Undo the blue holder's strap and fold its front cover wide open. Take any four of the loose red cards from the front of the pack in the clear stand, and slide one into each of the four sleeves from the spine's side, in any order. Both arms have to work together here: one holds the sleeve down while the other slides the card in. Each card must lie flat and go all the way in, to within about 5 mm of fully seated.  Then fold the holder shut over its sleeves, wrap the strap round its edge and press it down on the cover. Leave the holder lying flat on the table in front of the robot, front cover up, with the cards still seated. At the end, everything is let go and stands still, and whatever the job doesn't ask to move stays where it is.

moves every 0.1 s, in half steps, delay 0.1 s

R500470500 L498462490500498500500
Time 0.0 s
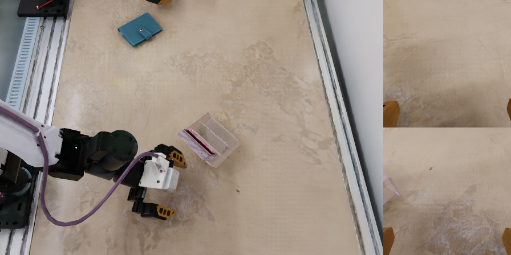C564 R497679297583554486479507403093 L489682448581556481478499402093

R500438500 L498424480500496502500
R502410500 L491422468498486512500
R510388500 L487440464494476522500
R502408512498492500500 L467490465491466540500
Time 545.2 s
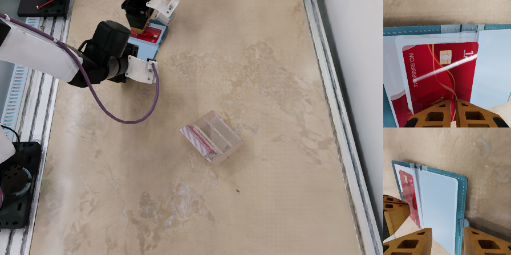C564 R463686390524569568476572435025 L463687412490596473475471408000

R500484496502500502500 L499472472486500496500
R500484494 L499470472486500496500
R500484496 L499470472486500496500
R500484496 L499470472486500496500
R500484496 L499472472486500496500
R500484496 L499472472486500496500
R500484496 L499474472488500498500
R500484496 L496478474488500498500
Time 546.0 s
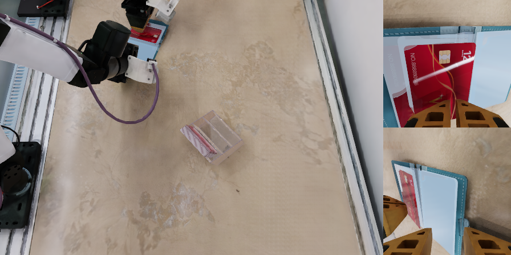C564 R463686390524569568476572435025 L463686412491596472475471408000

R500484498 L496480474488500500500
R502484504506498498500 L496480474488502500500
R502482508506498498500 L496480474488502498500
R502482508508498496500 L496480474488502498500
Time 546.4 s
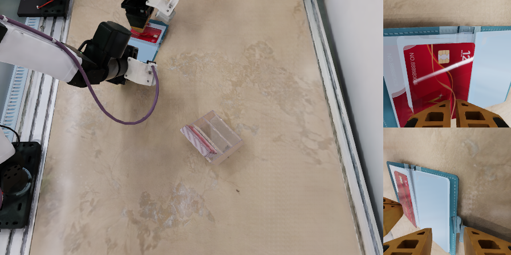C564 R462686388523571566474570434025 L463686412491596472475471408000

R502482508508498496500 L496480474488502498500
R504480510508498496500 L496480474488502500500
R504480510508498496500 L496480474488502498500
R504480510508498496500 L498482478488500500500
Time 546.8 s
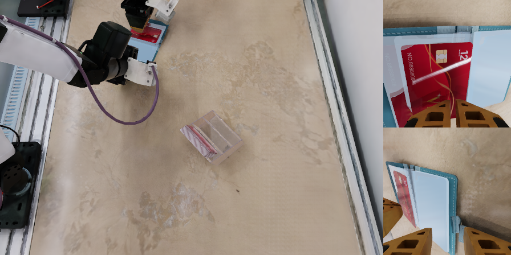C564 R462686388523571566474570434025 L463686411491596472474471408000

R504480510508498496500 L498482480490500500500
R504480510508498496500 L498484480490500500500
R504482508508498496500 L498484480490500500500
R504486508506498496500 L498484480490500500500
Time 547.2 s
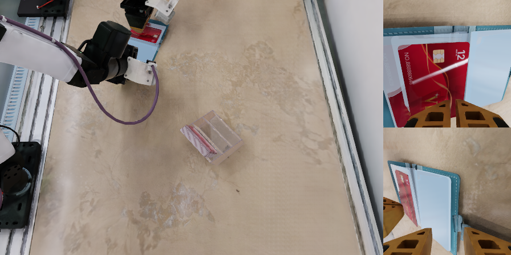C564 R462685389523571567474571434025 L463686411491595472474470408000

R504490506 L498484480490500500500
R504492506 L498484480490500500500
R504492506 L500486484492500500500
R504492506 L502488488494500498500
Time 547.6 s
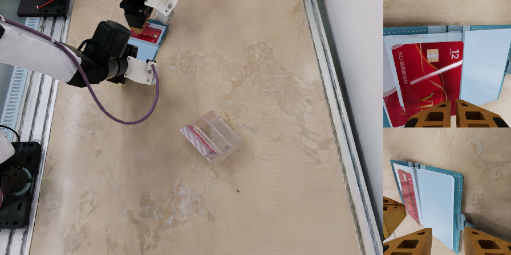C564 R462685389523570568474571435025 L463685410491595470474468409000

R504492506 L502492494
R504492506 L504494494
R504492504 L504496496
R502494504 L504498496
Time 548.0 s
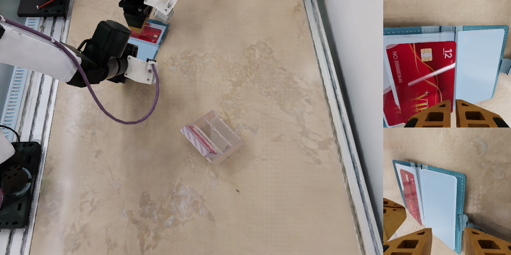C564 R463684389523569568475572435025 L463684409492594468474467409000

R502496502 L504498496
L504498496
L504498496
L502508488
L500518480500498500500
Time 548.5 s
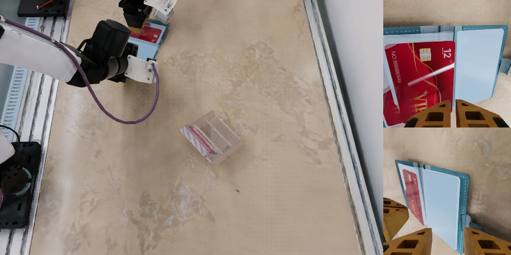C564 R463684389523569569475573436025 L462684409491594468474467409000

L498524480
L496530486
L496536496
L492544504504498504500
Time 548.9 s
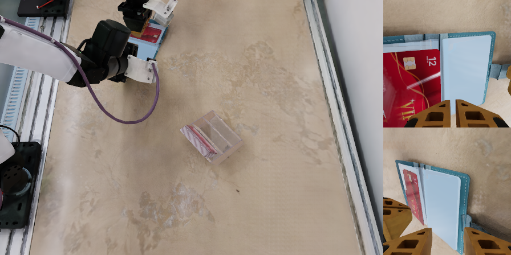C564 R463684389523569569475573436025 L463684405494594467473466410000

L488548510506500506500
L486550512506500508500
L490548512506502508500
L490548512506502506500
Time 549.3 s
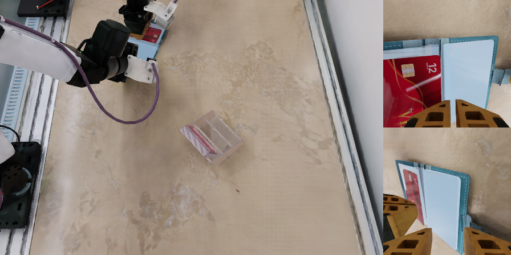C564 R463684389523569569475573436025 L464686405495594466474466410000

L488542512506502506500
L488538514506500508500
L486528512504500508500
L486524510504500510500
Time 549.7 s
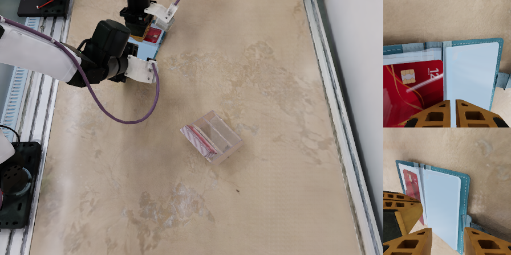C564 R463684389523569569476573436025 L464687405495594466473466410000

L486524510504500510500
L486524510504500508500
L486524510504500508500
L486524510504500508500
L486524510504500508500
L486524510504500508500
L486524510504500508500
L486524510504500508500
L486524510504500508500
L486524510504500508500
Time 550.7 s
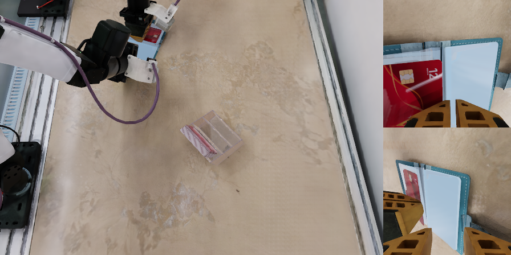C564 R463684389523569569476573436025 L463688404495594466474466410000

L490520510504500506500
L494516510506500504500
L494512512506500502500
L496512512508500502500
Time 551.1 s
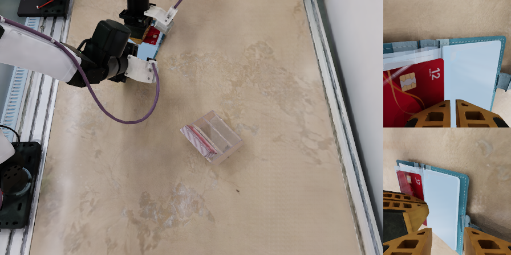C564 R463684389523569569476573436025 L463689404493593464474464411000

L498510514508500502500
L500506512506500500500
L500504512506500500500
L500504510506500500500
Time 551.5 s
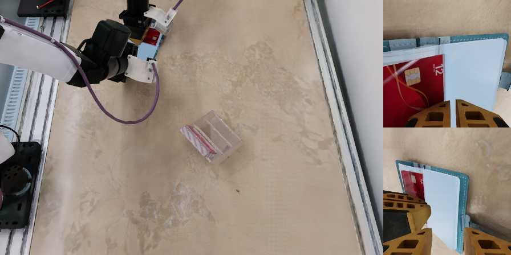C564 R463684389523569569476573436025 L462690404492593465475464410000

L500504510506500500500
L500504510506500500500
L500504510506500500500
L500504510506500500500
L500504510506500500500
L500504510506500500500
L500504508
L498508508
L498514508
L498516508
L498518506
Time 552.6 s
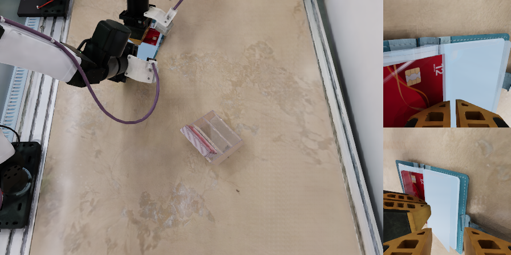C564 R463684389523569569476573436025 L462690404492593465475464410000

L498516506
L498516508
L498512508
L498508508
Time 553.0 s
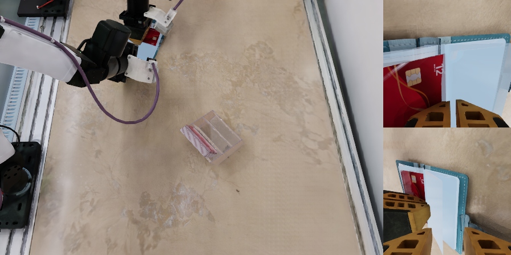C564 R463684389524569569476573436025 L462690404492593465475464410000

L498508506
L498508506
L498508506
L498508508
L498510508
L498508508
L498508508
L498508506
R502500508 L498508506
R506500518 L498508506
R506500516 L498508508
R508502522 L498508508
R508510520 L498508508
R506514522 L498510506
R504522522496502504500 L498510506
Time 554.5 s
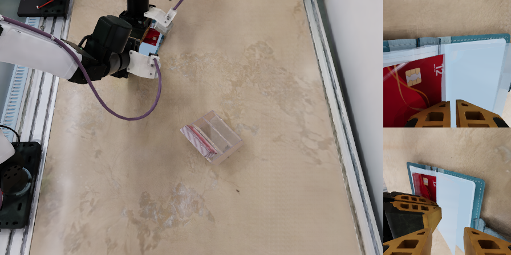C564 R465681392525566571477575438025 L462690404492593465475464410000

R502528520494502506500 L498508508
R500528522494502506500 L498508508
R500526518494502506500 L498510508
R496526514494502506500 L498508506
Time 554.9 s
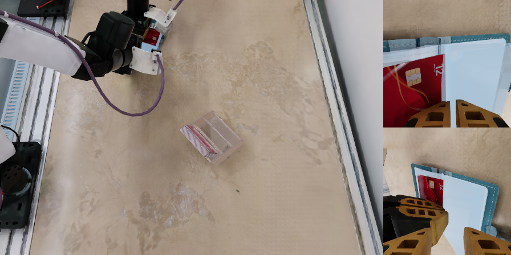C564 R466680394525566571478575438025 L462690404492593465475464410000

R494528508494502508500 L498510506
R494530506494502508500 L498510506
R494530506494502508500 L498510508
R494530506492502508500 L500508508
R494528504492504506500 L498508508
R496528504492504506500 L498508506
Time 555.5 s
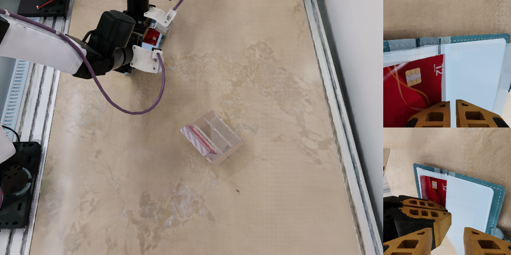C564 R466680395525565571479576438025 L462690404492593465475464410000

R494530504492502508500 L498508506
R492530504494502508500 L498508508
R492530504494502508500 L498508508
R494530502492502508500 L498508508
R494530502492504508500 L498508506
R494530502492504508500 L498508506
R494530502492504508500 L498508506
R494530502492502508500 L498508508
R494530502492502508500 L498510508
R492528502494502506500 L498508508
R492524502494502506500 L498508506
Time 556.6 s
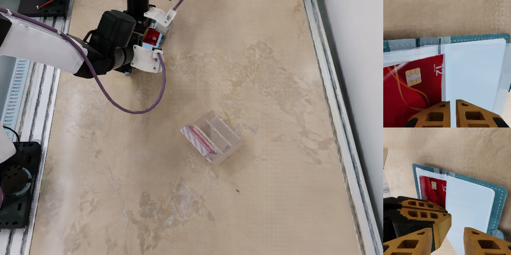C564 R466681396524566571478575438025 L462690404492593465475464410000

R492524502494502506500 L498508506
R494524500494502506500 L498508508
R494524500494502506500 L498510508
R494524500494502506500 L498508508
R494524500494502506500 L498508506
R496522500494502506500 L498510506
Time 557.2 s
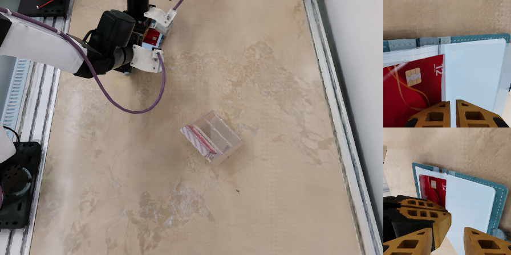C564 R466681396524566571478575438025 L462690404492593465475464410000

R496520500494502504500 L498510508
R498510500 L498508508
R498508498 L498508508
R500508496 L498508506
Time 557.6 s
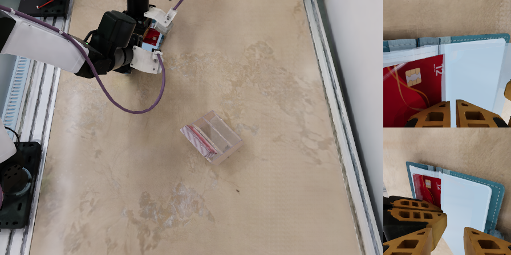C564 R465683396523567571477574437025 L462690404492593465475464410000

R500508496 L498508506
R510508490496506502500 L498510508
R518510484496508502500 L500510508
R522510480496510502500 L498508508
R524508480496510502500 L498508506
R526508478496510502500 L498510506
R526510478496510502500 L498508508
R524510478496510502500 L500508508
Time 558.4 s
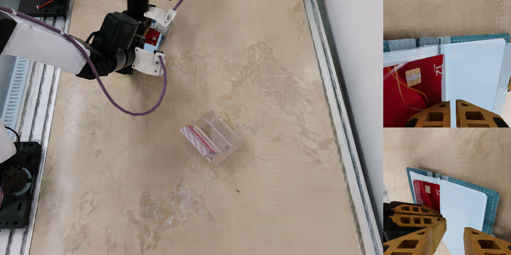C564 R467683395524567570475574438025 L462690404492593465475464410000

R520510482496508502500 L498510508
R516510482496508502500 L498510506
R512512484496506502500 L498508506
R510512484496506502500 L498508508
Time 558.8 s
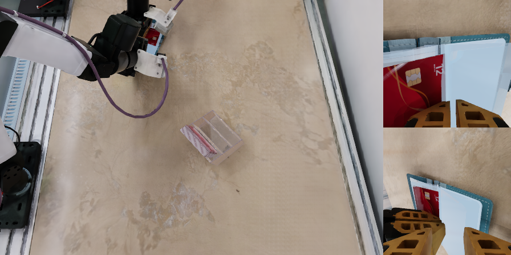C564 R469683394526567570474574438025 L462690404492593465475464410000

R510512486496506502500 L500508508
R508512486496506502500 L498510508
R508512486496506502500 L498508506
R508512486496506502500 L498510508
R508512486496506502500 L498508508
R508512486496506502500 L498508508
R508512486496504502500 L498508506
R504512490496504502500 L498508506
R500510492 L498508506
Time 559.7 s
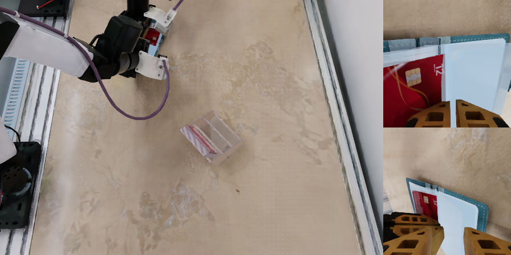C564 R470683393527567569473574438025 L462690404492593465475464410000

R498508494 L498508508
R498506496 L500510508
R498506496 L498508508
R498506496 L498508506
R498506494 L498508506
R498506496 L498508508
R498506496 L498508508
R498506496 L498508508
R498506496 L498508506
R498506496 L498508506
R498506496 L498508508
R498506496 L498508508
R498506496 L498508508
R498504496 L498508506
R498504498 L498508506
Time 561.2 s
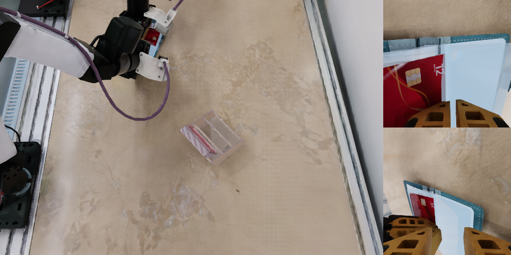C564 R471684392527568568472573438025 L462690404492593465475464410000

L498508508
L498508508
R488502506498496500500 L498508508
R480500512500494500500 L498508506
R482500512500494500500 L498508506
R478500516500492500500 L498508506
R474498518500492500500 L498508508
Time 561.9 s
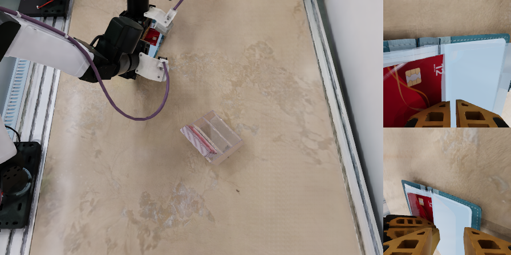C564 R470684392527569568472573437025 L462690404492593465475464410000

R472498519500490500500 L500508508
R476498516500492500500 L498508508
R480496516500494498500 L498508506
R482494518502494498500 L498508506
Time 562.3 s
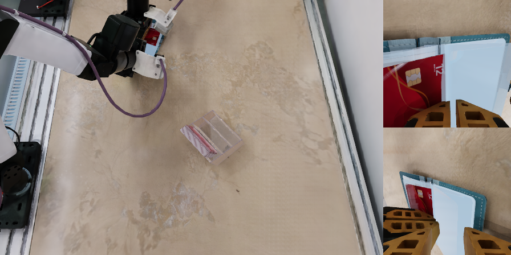C564 R467685394525569568473572436025 L462690404492593465475464410000

R486490518502494498500 L498508506
R490488518504494498500 L500508508
R494488516504496498500 L500508508
R494488516504496498500 L498508508
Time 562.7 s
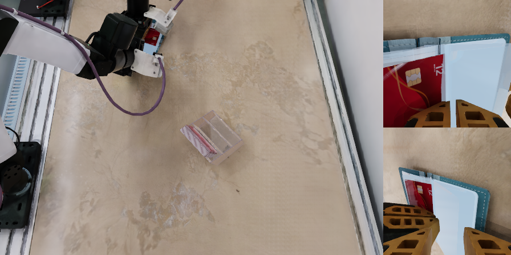C564 R466685395524569568474572436025 L462690404492593465475464410000

R494488516504496496500 L498508506
R494488516504496496500 L498508506
R494488516504496498500 L498508506
R494486516504496498500 L498508506
R496486516504496498500 L498508508
R496488516504496498500 L498508508
R496488516504496498500 L500508508
R496486516504496498500 L498508506
R496488516504496498500 L498508506
R494488516504496498500 L498508506
R494488516504496498500 L498508508
R496488516504496498500 L498508508
R496486516504496498500 L498508508
R496486516504496498500 L498508506
R496488516504496498500 L498508506
R496488516504496498500 L498508506
R496486516504496496500 L498508508
R496486516504496498500 L498508508
R496486516504496498500 L498508506
R496488516504496498500 L498508506
R496486516504496498500 L498508508
R496486516504496498500 L500508508
R494488516504496498500 L498508506
R494488516504496498500 L498498508498500502500
R496486516504496498500 L500488508492500504500
R496482518 L502476516486502506500
R498476522502496498500 L504466524478500508500
R502470524 L505458540472500509500
R503468528 L507450548466500509500
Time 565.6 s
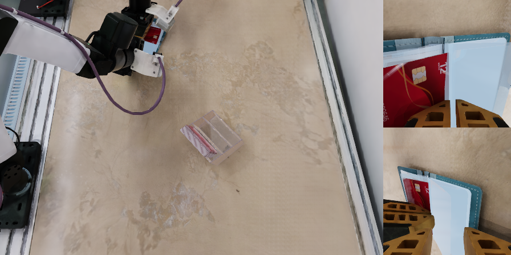C564 R466684395524569568474572436025 L463689407490591461476460412000

R504468526 L509450556460502509500
R504470524 L511450556456506507500
R504470526 L515454548456508505500
R505470528 L515458536454508505500
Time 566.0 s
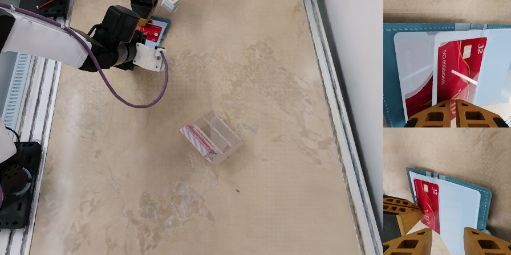C564 R468681397524569568474572436025 L465687420486585450482448417000

R507470532 L512458514462508501500
R509472532 L508456502470506497500
R509478534 L506456486476506496500
R509482536 L510458482478502496500
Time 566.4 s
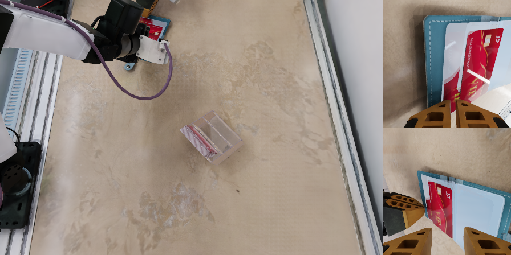C564 R470678400524569569475573436025 L465687427482580443481440422000

R511488538 L512460482480500496500
R511490538 L514462484480498498500
R511492538 L514464484482496498500
R509494538 L514464484482496498500
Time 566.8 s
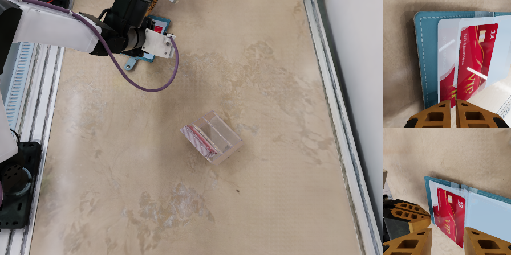C564 R474678404524569568474572436025 L465686426481579442479439424000

R509498538 L514464482482496498500
R509502538 L514464482482496498500
R509504536 L514464482482494498500
R507502534 L514466482482494498500
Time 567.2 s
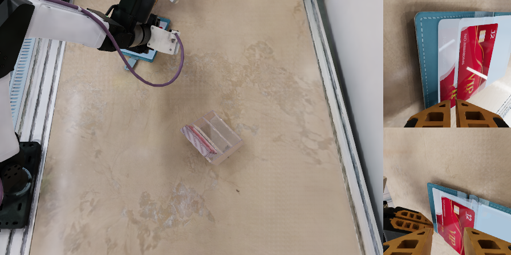C564 R476680408523569568474572435025 L465686427480579442479439424000

R503496530 L514466484482494498500
R501494528 L514466484482494498500
R501496528 L514466484482494498500
R501496528 L514466482482496498500
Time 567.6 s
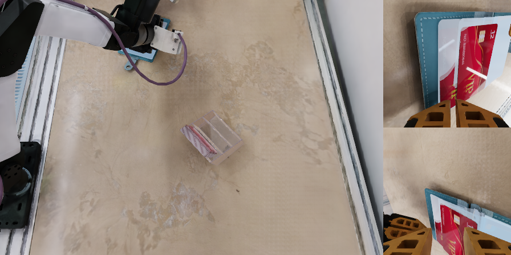C564 R478682410523570568474571435025 L465686427480579442479439424000

R499498528504498498500 L514466482482496498500
R499494528506498496500 L512470484484496498500
R500488526506498496500 L510472486486496498500
R500484524508498494500 L508474486486496498500
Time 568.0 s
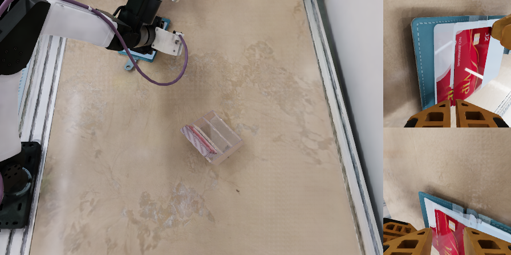C564 R478685411522571567473570434025 L466685426481578440479437425000

R502480524508498494500 L508474486486496498500
R502480526508498494500 L508474486488496498500
R502480524508496494500 L508474488488496498500
R502480526508496494500 L508474488488496498500
R502480526508496494500 L508474488488496498500
R502480524508496494500 L508474486488496498500
R502480524508496494500 L508474488488496498500
R500480524508496494500 L508476488488496498500
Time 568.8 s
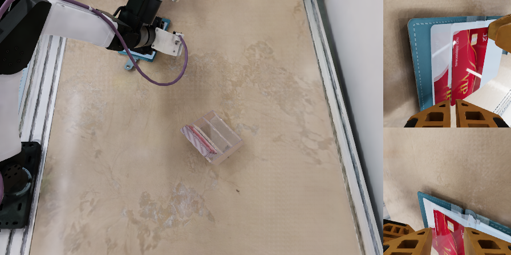C564 R478685411522571566473570434025 L466685426481577440479437425000

R502480524508496494500 L508476490490498498500
R502480524508496494500 L508478490490498498500
R500480524508496494500 L510478490490498498500
R500480524508498494500 L510480490490498498500
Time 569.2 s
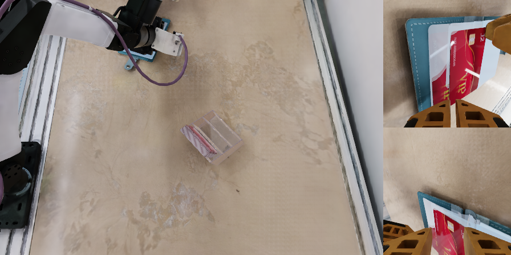C564 R478685411522571566473570434025 L466684426481577439480436426000

R502480524508498494500 L508480492492498498500
R502480524508496494500 L508480492492498498500
R502480524508496494500 L508482492492498498500
R500480524508496494500 L508482492492498498500
R502480524508496494500 L508482492492498498500
R500480524508496494500 L508482492492498496500
R500480524508496494500 L508482492492498496500
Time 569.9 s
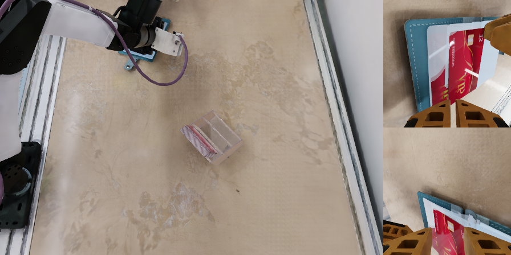C564 R478685411522571566473570434025 L466684425481577439480436426000

R500480524508496494500 L508484492492498498500
R500480524508496494500 L506484494494498498500
R502480524508496494500 L506484494494498496500
R502480522508498494500 L506486494494498498500
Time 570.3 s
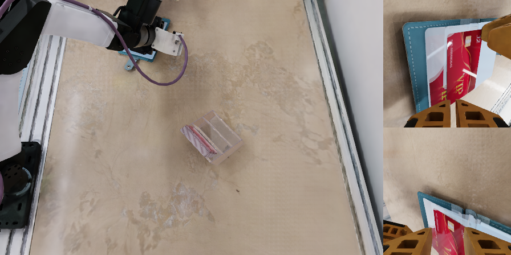C564 R478684411522571567473570434025 L466684425481576438480435427000

R502484518506498496500 L506486494494498498500
R502490512 L506486494494498498500
R502490510 L506486494494498498500
R500492508 L506486494494498498500
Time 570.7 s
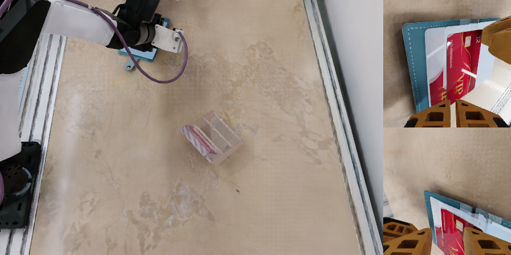C564 R478683413523570568474572435025 L466683425481576438480435427000

R500492508 L506486496
R500492508 L504490496
R500492508 L502492498
R500492508 L500494498
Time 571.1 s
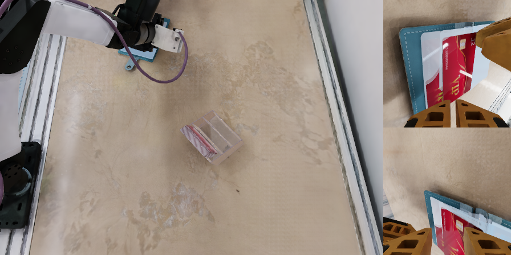C564 R478683413523570568474572435025 L467682424482575436480433428000

R500492508 L500496500
R490482486502498498495 L500496500
R483472462502496500495 L500496500
R475472432502496498500 L500496500
R474466410506496496500 L500496500
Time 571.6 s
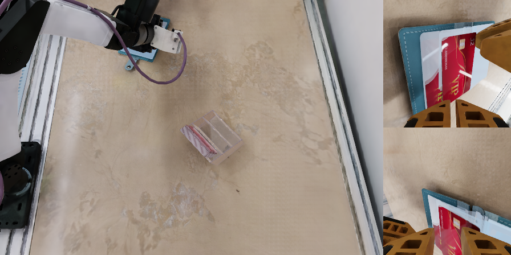C564 R476684411522570567474571434021 L467682424482574436481433428000

R485460428508496492500 L500496500
R491468434510496492500 L496500474514500492500
R485480442510494494500 L491504452526500488500
R481488450508492496500 L491508454528500489500
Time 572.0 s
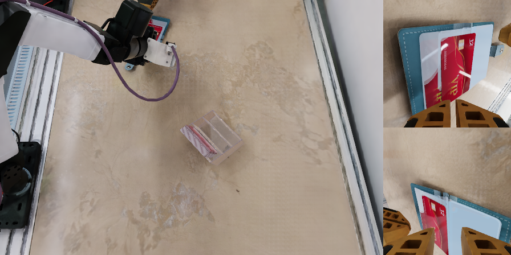C564 R474683399524570567473571435021 L466682423483575437480434427000

R487496466506492496500 L495518456532498489500
R492500482506492496500 L503528470532492489500
R490504486506492496500 L502530474534492489500
R490508484504492498500 L504524478528494489500
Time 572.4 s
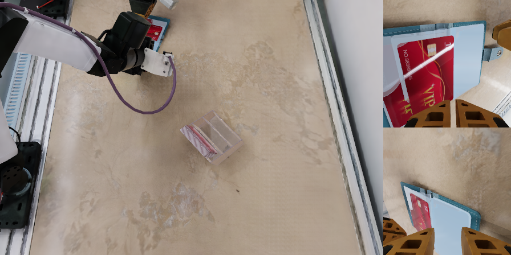C564 R473684395525570568474572436021 L463681415483582446476443421000

R490508484504492500500 L510522484526492486500
R492506486502492502500 L512524492524492486500
R490508486502494502500 L508524492522494486500
R488510486500494502500 L508524492520494486500
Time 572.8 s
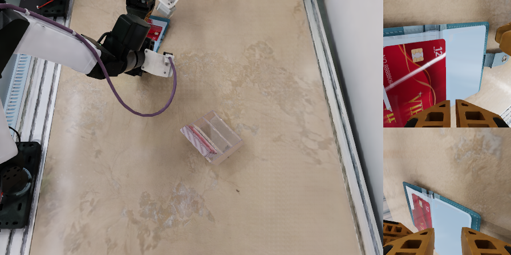C564 R473684395525568569475573437021 L463683411485587453476451416000

R488510486500494502500 L510522492520494486500
R488508484 L512518496516496486500
R488506484498496504500 L514514500512496488500
R488506484 L512512502508496490500
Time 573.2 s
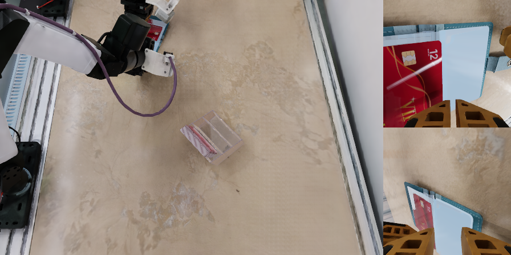C564 R473684395525568569476574437021 L462685409486590458476456414000

R488506484 L510512502506498492500
R488506484 L510512502506498492500
R488506484 L510512502506498492500
R488508484 L510512502506498492500
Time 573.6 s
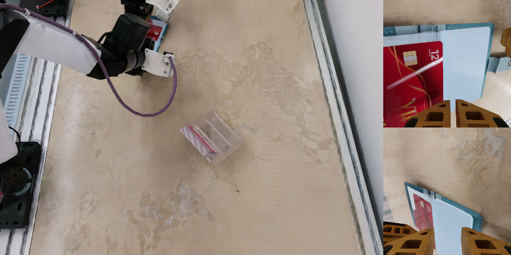C564 R473684395525568569476574437021 L462685409487590458476456413000

R490504488 L510510502506500492500
R492498494 L510510502506498492500
R494494498 L508510502506500492500
R496494498 L508510502506500492500
